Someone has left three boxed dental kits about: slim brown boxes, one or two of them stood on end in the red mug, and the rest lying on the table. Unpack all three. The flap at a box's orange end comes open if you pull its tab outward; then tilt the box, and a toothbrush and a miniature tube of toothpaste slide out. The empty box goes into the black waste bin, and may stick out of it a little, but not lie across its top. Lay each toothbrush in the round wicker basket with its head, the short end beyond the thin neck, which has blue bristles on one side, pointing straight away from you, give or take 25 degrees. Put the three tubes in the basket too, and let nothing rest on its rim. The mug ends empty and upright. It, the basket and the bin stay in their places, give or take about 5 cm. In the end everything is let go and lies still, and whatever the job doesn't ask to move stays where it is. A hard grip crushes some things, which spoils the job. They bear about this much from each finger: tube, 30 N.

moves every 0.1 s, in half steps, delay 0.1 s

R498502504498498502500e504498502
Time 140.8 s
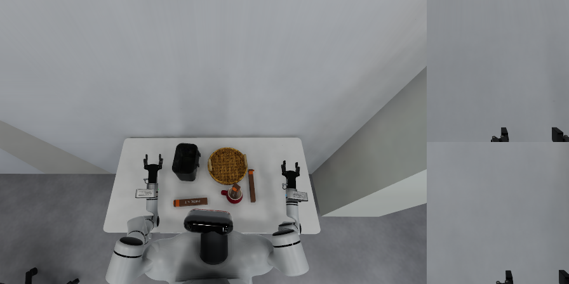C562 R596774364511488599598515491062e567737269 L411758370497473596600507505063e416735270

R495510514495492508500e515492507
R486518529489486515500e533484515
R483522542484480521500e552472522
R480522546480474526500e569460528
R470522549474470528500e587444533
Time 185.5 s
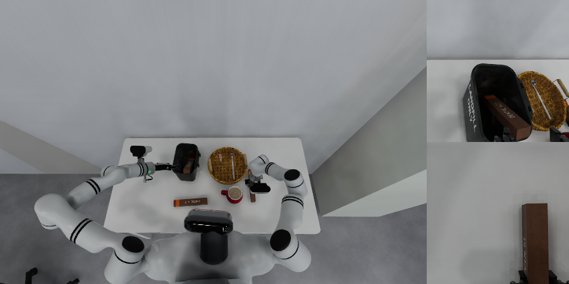C562 R546815345501600500400501499026e569698311 L440751351549577541587463467057e373666274

R502486498500502500486 L468482479530514497500
R502472498500502500492 L468484475528512496500
R502452500500506498492 L472488472526512496500e483552417
R502438500498514496492 L476488472528514496500e491560420
R500440496498522496490 L478484476528514496500
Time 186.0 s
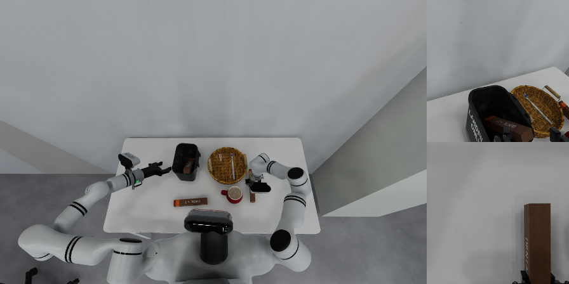C562 R546808343501600498400501503024e571694311 L433743348557562554579477443057e367676255

R495448492496530494490 L478486476528512496500
R493454489494534495490 L492492475528514500500
R489456489496534494490 L504500474526514502500
R487458487496534494490 L520504472527514508500
R485458487496534496490 L528512472527514514500
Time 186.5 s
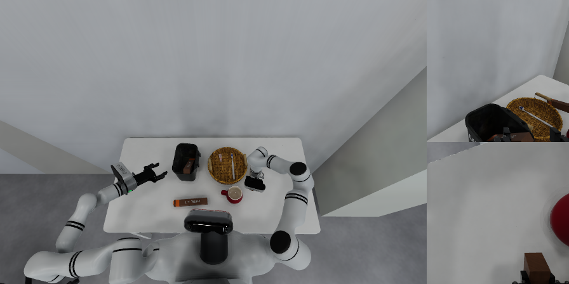C562 R545797340505600493406507533024e570685313 L431740342564547561570498428057e369691240

R481456486494534497490 L536512471527516516500
R479456486494534495490 L534512473527514516500
R471458486496534494490 L534510473529514516500
R469458487496534494490 L534510473529514516500
R465458485494534497490 L534510473527514514500
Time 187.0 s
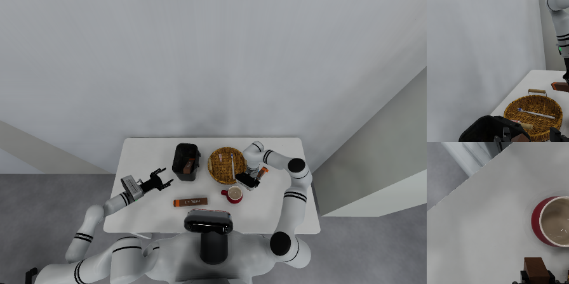C562 R540787335507599485422514561024e567679315 L439742335566541563556529422057e374701232

R461456485494534497490 L536510473527516514500
R454458484494534495490 L536510473529516516500
R450458482494534495490 L536510473529516516500
R444460481494534497490 L536510473527514516500
R442460481494534497490 L536510473527514514500
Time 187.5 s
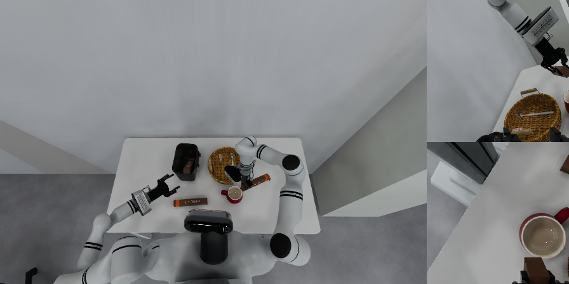C562 R530776331506597478447522582024e560675316 L447745329569535563538557427057e381710225

R438460483494532495490 L536510471527516514500
R436460481494532495490 L534510473527514514500e527520482
R455474488498518498490 L521508484517508509500
R457476488498516498490 L519506484515508507500
R447468484496528496490 L526506480523512512500
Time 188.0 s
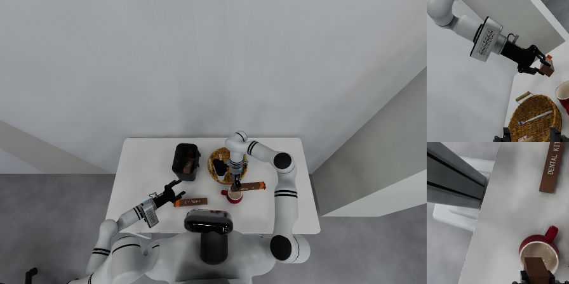C562 R518768327503596472472527592024e552672317 L455747323573529561521576439057e387715221

R453474486496520498490 L521506482517508509500
R453474486496518498490 L521506484515508509500
R448472484496524496490 L525508482519510512500
R449474486496520498490 L525506482517510511500
R459480487496516498490 L519504484515508507500
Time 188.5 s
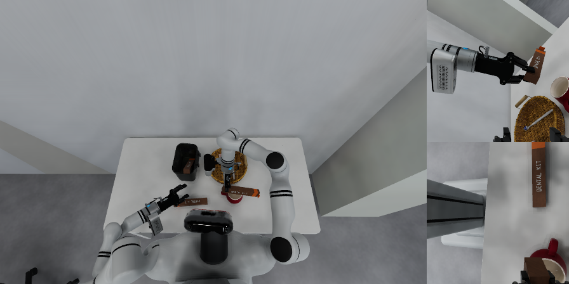C562 R506761324499595469494531595024e545669317 L460749319576527559507587452057e392718219

R463482489496514498490 L517504487513506507500
R467484489498510498490 L515506489510506505500
R473486490498508498490 L511504491508506505500
R477488492498508500490 L509504493506504503500
R484492495498506500490 L507502493
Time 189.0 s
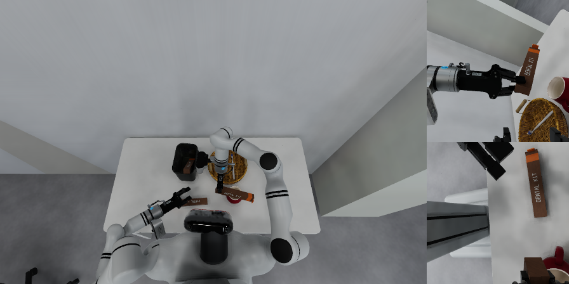C562 R498757322497594467506533594024e540668317 L464749316578525558499592461057e395720218

R486494495498504500490 L508502495504502502500
R486492495500504500490 L508502495
R483492493500504500490 L507502493504502502500
R484492495498506500490 L507502493504502504500
R488494497 L506502496502502502500
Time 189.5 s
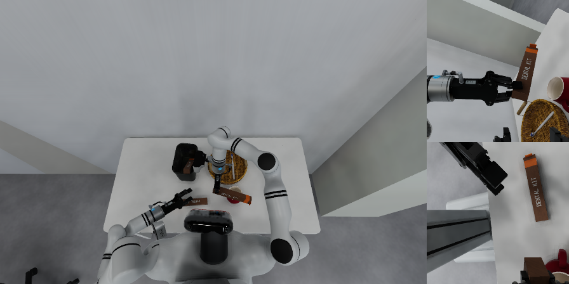C562 R495756321496594466511534593024e538668317 L465750315578524557496594465057e396720217

R494496495
R496498496
R496498498
R498498498
R498498496
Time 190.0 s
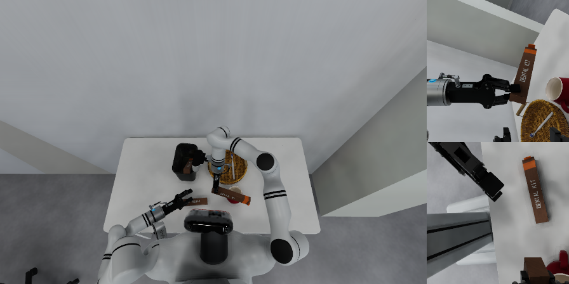C562 R494756321496594466512534593024e538668317 L466750314579525557495594466057e396720217

hold
hold
hold
L516502495500504504500
L533504491501508508500
L553506485501514514500
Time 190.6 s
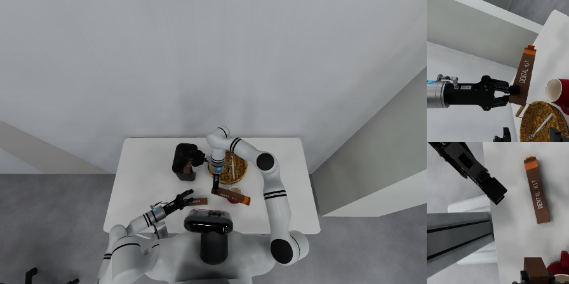C562 R494755320496594466512535593024e537668316 L468750314579526555494594466057e396720218

L563508485501516516500
L563508485503518516500
L563508487504518518500
L567508486504518518500
L569506486507518517500
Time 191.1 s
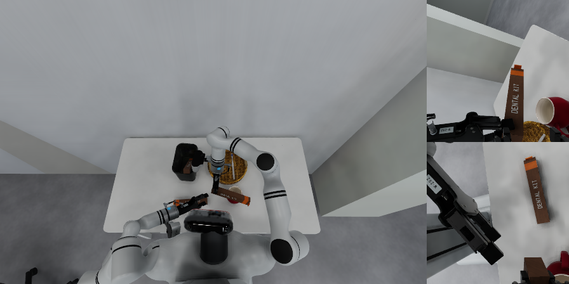C562 R494755321495594466512535593024e538668316 L484753309582537544477591466057e392723227

L545502492507512511500
L548504502505508508500
L561514509501508508500
L573512510503510508500
L570514518504506504500
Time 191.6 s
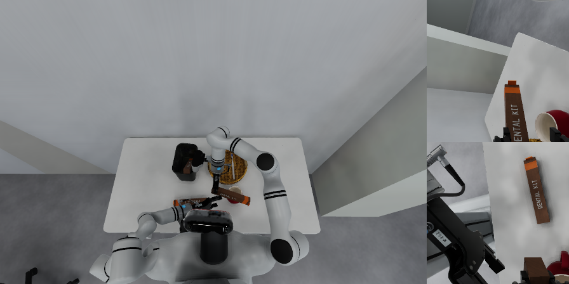C562 R494755320495594466512535593024e538668316 L499756308582544536465589470057e398731239

L568518524
L554518526
L550516524
L550518522e522508542
L540514517e506502542
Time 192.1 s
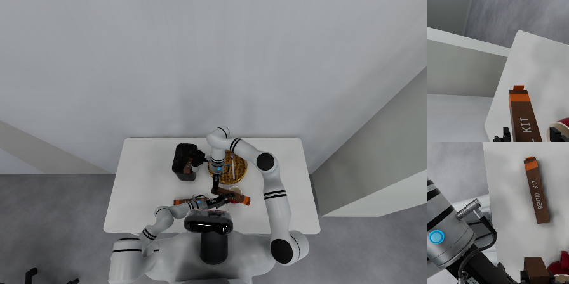C562 R494755320495594466512535593024e538668316 L513762313582545535464589471057e410737247

L523508514
L509506509500500502492
L504500502500500500492
L500500502500500500484
L500500502500500500484
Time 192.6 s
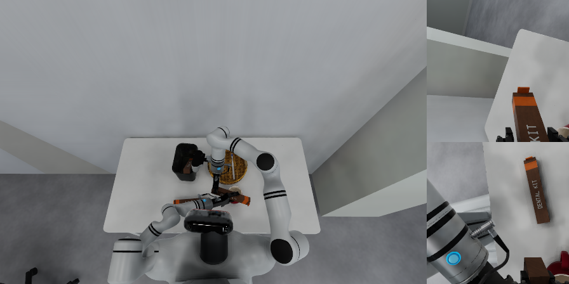C562 R494755320495594466512535593024e538668316 L518763315582544535464589472048e411737252

L498500502500500500484
L498500502500500500484
L500498502500498500484
L500498502500498500492
L500498502502500500492e492498505
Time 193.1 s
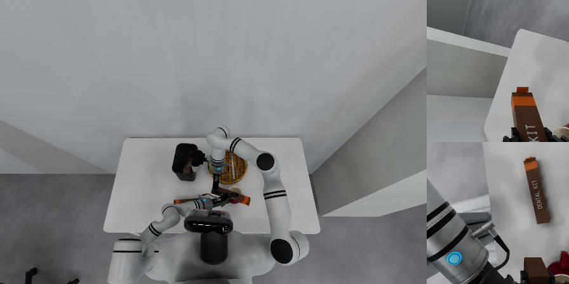C562 R494755321495594466512535593024e538668316 L518764315582545535464589472035e411737252

R500500500500500500514 L500498500502500500492e492498505
R500500500500500500513
R500500500500500500510
hold
hold
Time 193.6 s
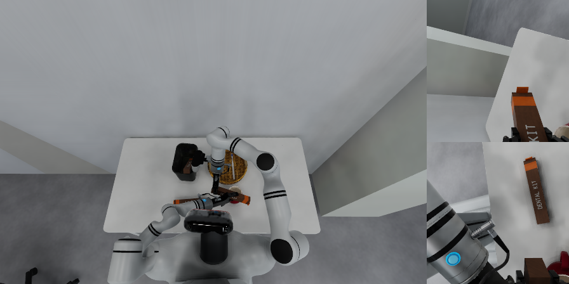C562 R494755321495594466512535593035e537668316 L518763316582544536464589472035e411737253

hold
hold
R501486508
R503470516
R502452526502498502522 L496498504496498496490
R505440530502496504522 L495496506492496495490e478490520
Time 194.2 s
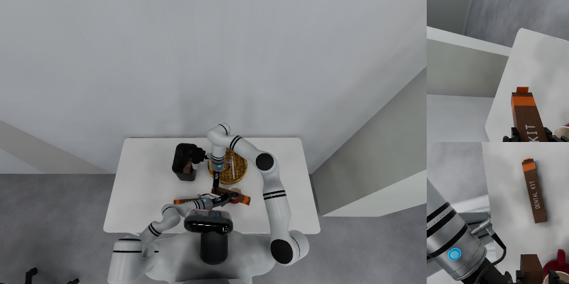C562 R495751323495594466512534593039e537667316 L518763315582544535464589472035e410737253

R502458520502498502514 L495500506492496497490e476490522
R505470516502496506500 L489498509488494495490
R507470517505492512500 L481494516477488490490
R512468521507492513500 L476490520473486486490
R512474521507490515500 L475492518471486484490e477490510
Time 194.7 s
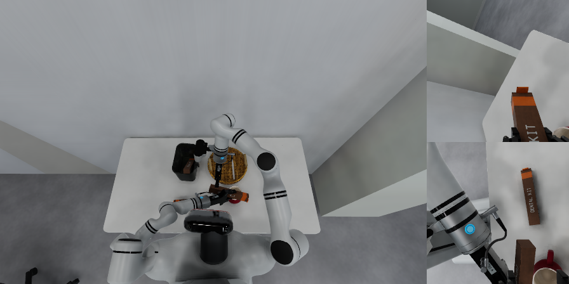C562 R496741328491594468504532595057e538663315 L515761318583543536474586457035e407736255

R512478519507490515500 L476492520469486485490e477488512
R514480519507490515500 L476492522469484485490
R514482519507490515500 L478492520469484485490
R514486519507490515500 L477492518469486485490
R514490519507490515500 L474492520469484485490
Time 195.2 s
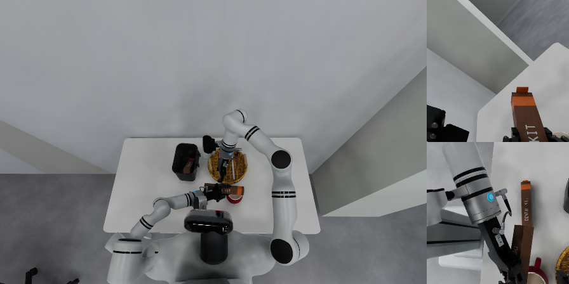C562 R498736332482594473489525596057e547659315 L509759323584541535494573431035e403734256

R514492519507492513500 L475490518471484484490
R514496519505492514500 L477490518471486484490e484492505
R511498517505490516500 L476492520469484485490e485490507
R514502519507490515500 L474490524469484487490
R513504517507490515500 L476490522471486484490
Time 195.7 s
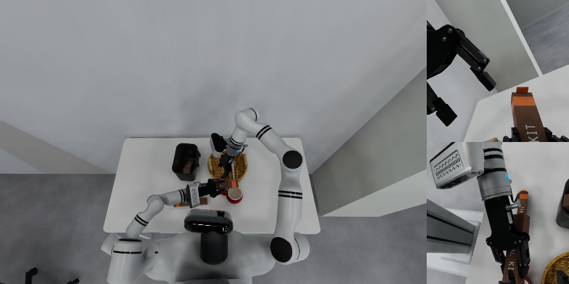C562 R501735336472593476476517596057e556660315 L503756328585539536514550414035e401733257

R513508517505490516500 L476490520471486484490
R513510517505490516500 L476490520469484485490
R513512517505492514500 L478490520471484484490
R513512515505494512500 L481492516475488486490
R509510511505496510500 L485494511481492492490
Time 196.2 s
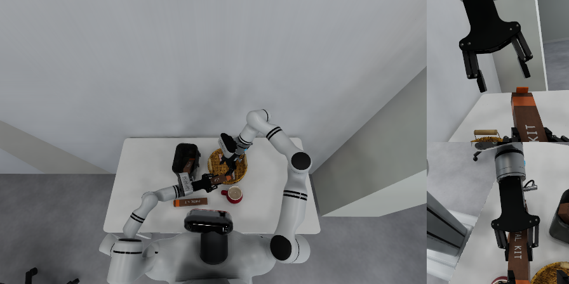C562 R504737340462590478465508593057e562663314 L497753334585537538531522408035e399732257

R507508509503496508500 L487496511485492493490
R507508507503496508500 L491494509487494493490
R505510508502496506500 L491496509487494493490
R505508508502496506500 L489496509487494493490
R502504506 L493496507492496497490
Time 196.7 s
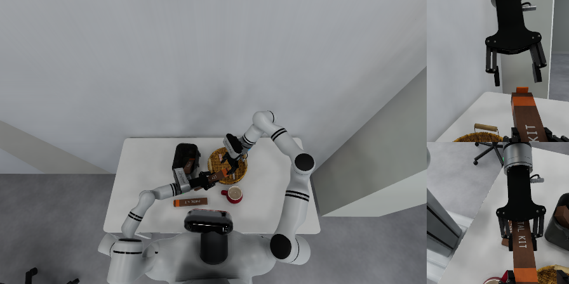C562 R505739342457588479460502592057e566666314 L494752336585536538539507408035e399731258

R504506504500498504500 L495496506494496497490
R502506504502496506500 L495496506492496495490
R502506502 L494496504494496497490
hold
hold
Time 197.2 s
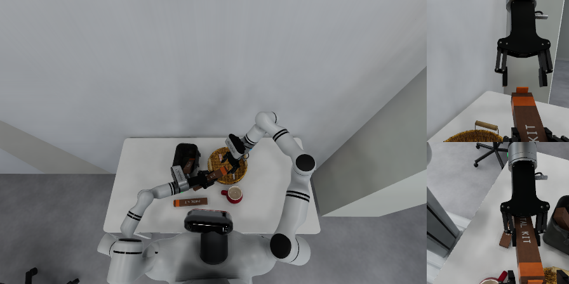C562 R506740343455587479458500591057e567667314 L493751337585536539542500409035e398731258

hold
hold
R496512498
R490524497498500502500
R483542491
R477552488498500502500
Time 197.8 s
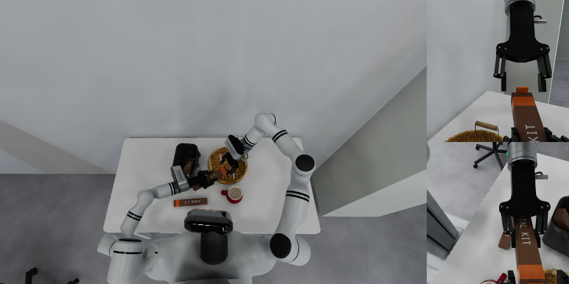C562 R504742343453586479458499591057e567669314 L493751337585536539542500409035e398731258

R483544487
R491530491
R496516496498500500492
R500508498498500500492
R502504498500500498484
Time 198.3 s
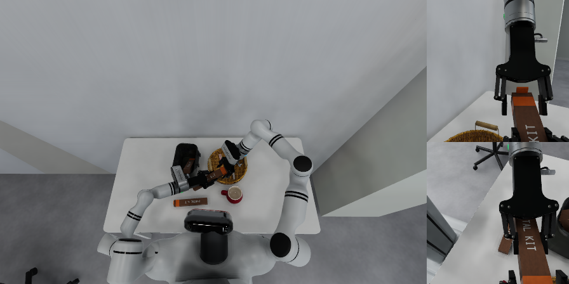C562 R501749341452585478458499591053e567673315 L493751337585536539542500409035e398731258

R502502498500500498484
R502502500500500500484
R504502502500500500484
R502502500500500498484
R502502500500500498492
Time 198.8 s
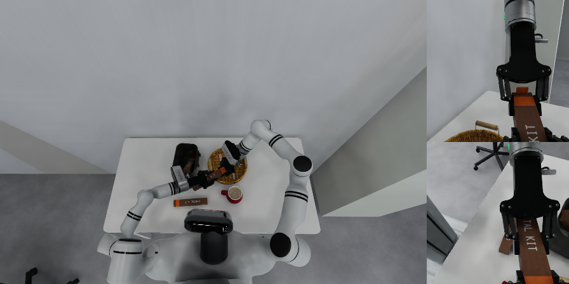C562 R501750341452585478458500591035e567673315 L493751337585536539542501409035e398731258

R502502500500500500492
R502502500500500500492 L502500500500500500514
L500500500500500500514
L500500500500500500510
hold
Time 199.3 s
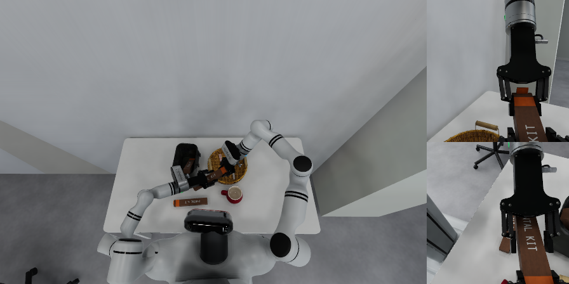C562 R501750341453585478458500591035e567673315 L493751337585536539542500409046e398731258

hold
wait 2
L492504497498500502500
L481508492498500504500
L458514483495500510500
L444520475493500517500
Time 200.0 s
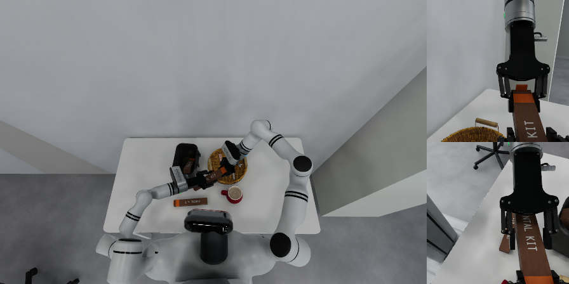C562 R501750341453585478458500591035e567673315 L490752336584538539542500409047e396730257

L436524473494500519500
L435526471494500519500
L450520480493500515500
L467514487495500510500
L483506493498500504492
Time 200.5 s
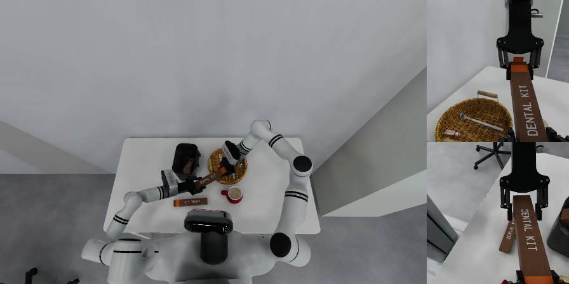C562 R501750341453585478458500591035e567673315 L477757330578551536542500409047e388725253

L494502497500500502492
L498500498500500500484
L498500500500500500484
L498502500500500500484
L498502500500500500484
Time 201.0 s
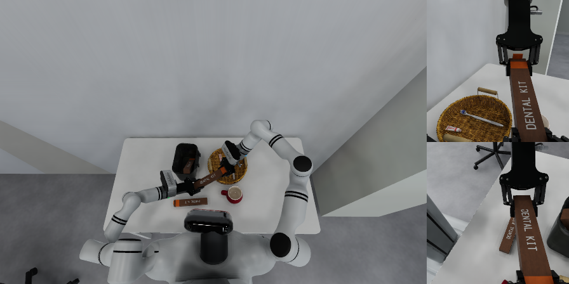C562 R501750341453585478458500591035e567673315 L476757330578552536542500409035e387724253

L498500500500500500492
L498500500500500500492
R500500502500500500516 L498502500500500500492
R500500502500500500516
R500500500500500500512
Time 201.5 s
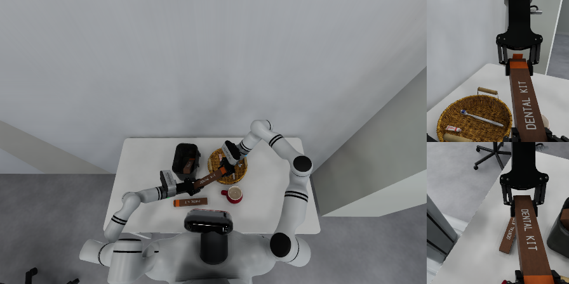C562 R501750341452585478458500591043e567673315 L476757330578552536542500409035e387724253

hold
hold
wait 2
R500492502
R500482502
R500466502502500498500 L502498502
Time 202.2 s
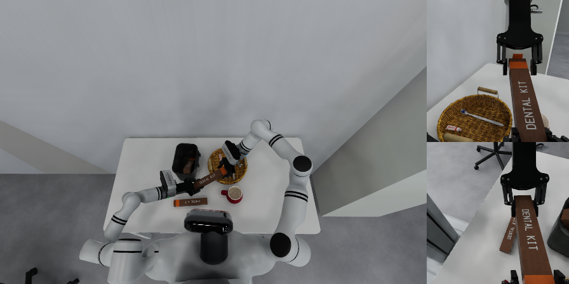C562 R501749341453585478458500591049e567673315 L475757330578552536542500409035e387724252

R498454502502500496500
R498466502
R499472506507496491492 L504502502500496498490
R503474508509496483492 L506502503502494498490
R501476506507494487484 L506502501
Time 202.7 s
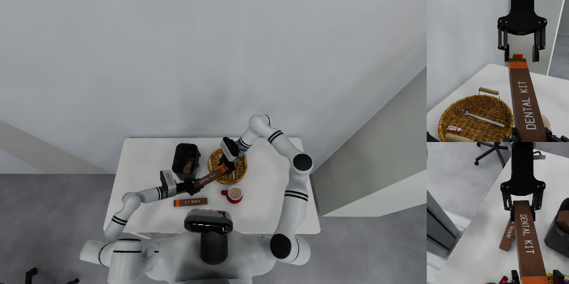C562 R501742341458588480457500590045e564667315 L476758330577552537543500410035e388724252

R503484510510494481484 L508500503502494496490
R507490511514492473484 L510502505502492496490
R497488506511492483484 L510502501500494496490
R499494506511492483484 L508500503502494496490
R507498511514492475487 L510502505502492496490
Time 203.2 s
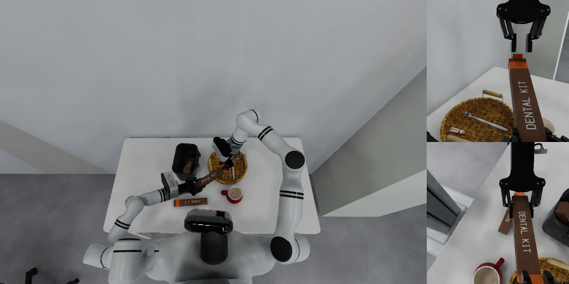C562 R502738344474595486453500588018e556660315 L478758331577549542547500412035e390727249

R501496506510492481490 L508500503502494498490
R501498508510492481493 L508500503502494498490
R509502511514494475500 L510502505502492496490
R501500508512492481500 L510502503502494496490
R498500504509492487500 L506498503
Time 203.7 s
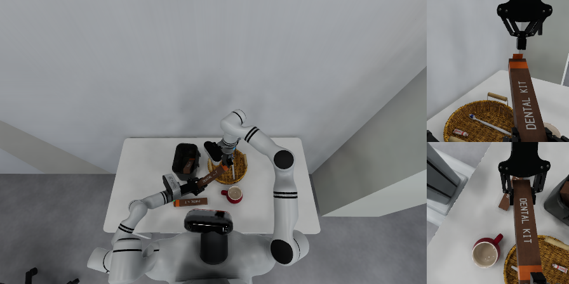C562 R504738346493600495448500585000e547656314 L480759332575547547553500415035e394729245

R502502504503498494500
hold
hold
hold
hold
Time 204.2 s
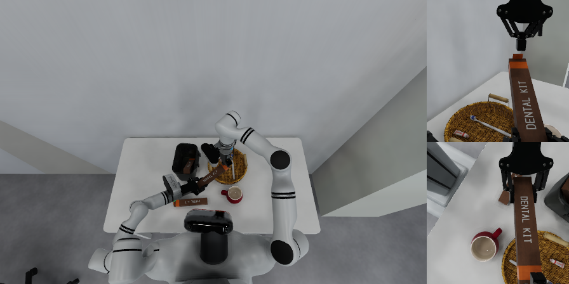C562 R504738347497600498446500584000e545655314 L480759332575546548553500415035e395729245

R500516498
R500532498502498498500
R502536500
R504530504
R511516507
R515506507
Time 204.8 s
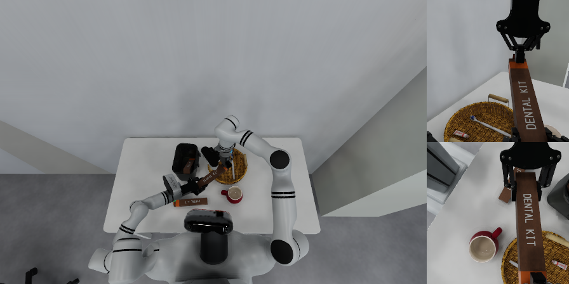C562 R504744347498600499445500584000e545657315 L480758332575546548553500415034e395729245

R519496512
R526490518
R530494520
R532502519
R530512520
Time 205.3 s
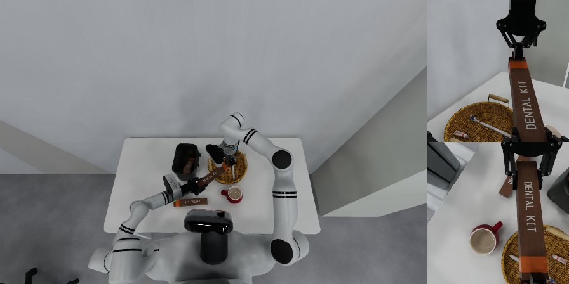C562 R509744350497600498445500583000e547658315 L480758332575546548553500415034e395729245

R528520518
R519526512
R513530509
R515508509
R519484510
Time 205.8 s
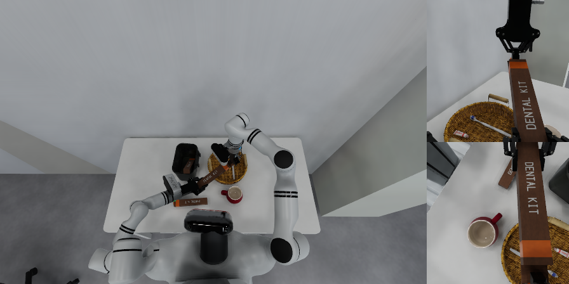C562 R514748353498600499445500584000e550660315 L480759332575546548553500415034e395730245

R535462509500502500540 L499504508
R545448506500502500540 L500510518
R537458505500502502540 L499508516
R535466489502502502528 L500508520
R546468472500500502515 L498512528
